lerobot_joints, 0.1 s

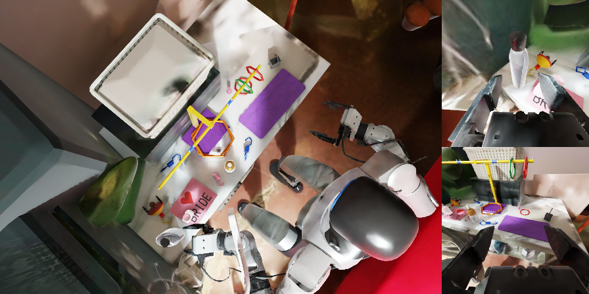R joints 46 -6 -21 -35 19 2 41, 164 -210 156, 93 26 -28, 26 -96 -3, 82. L joints 10 53 -25 -23 -60 -10 66, 243 296 95, 69 57 -45, 64 -77 2, 57. Camera 246 141 1170, 8 -11 -99, -78 -63 0
{"right_j1.pos": 45.7, "right_j2.pos": -6.1, "right_j3.pos": -21.1, "right_j4.pos": -35.1, "right_j5.pos": 19.5, "right_j6.pos": 1.8, "right_j7.pos": 41.4, "right_grip.pos": 100, "left_j1.pos": 9.7, "left_j2.pos": 52.7, "left_j3.pos": -25.3, "left_j4.pos": -22.6, "left_j5.pos": -59.8, "left_j6.pos": -9.8, "left_j7.pos": 66.2, "left_grip.pos": 69}

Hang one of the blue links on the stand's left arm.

{"right_j1.pos": 45.7, "right_j2.pos": -6.1, "right_j3.pos": -21.1, "right_j4.pos": -35.1, "right_j5.pos": 19.5, "right_j6.pos": 1.8, "right_j7.pos": 41.4, "right_grip.pos": 100, "left_j1.pos": 10.9, "left_j2.pos": 53.0, "left_j3.pos": -25.9, "left_j4.pos": -22.7, "left_j5.pos": -58.7, "left_j6.pos": -9.8, "left_j7.pos": 66.4, "left_grip.pos": 69}
